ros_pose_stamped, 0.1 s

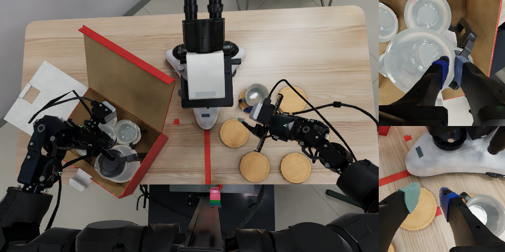R 286 -100 132, 34 73 -59, 92 -40 3, 23. L 205 265 191, -1 -25 -97, -60 -78 21, 5. Camera 143 -4 926, 14 7 -99, 1 -100 -7
right_pose: {position: {x: 0.2855, y: -0.0998, z: 0.1323}, orientation: {x: -0.741, y: -0.495, z: -0.387, w: 0.237}}
right_gripper: {position: 0.0234}
left_pose: {position: {x: 0.2045, y: 0.2652, z: 0.1913}, orientation: {x: 0.942, y: -0.312, z: 0.037, w: 0.121}}
left_gripper: {position: 0.0054}

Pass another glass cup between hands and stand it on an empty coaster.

right_pose: {position: {x: 0.2754, y: -0.0921, z: 0.1455}, orientation: {x: -0.726, y: -0.510, z: -0.391, w: 0.244}}
right_gripper: {position: 0.0248}
left_pose: {position: {x: 0.2011, y: 0.2355, z: 0.1957}, orientation: {x: 0.919, y: -0.372, z: 0.039, w: 0.128}}
left_gripper: {position: 0.0000}
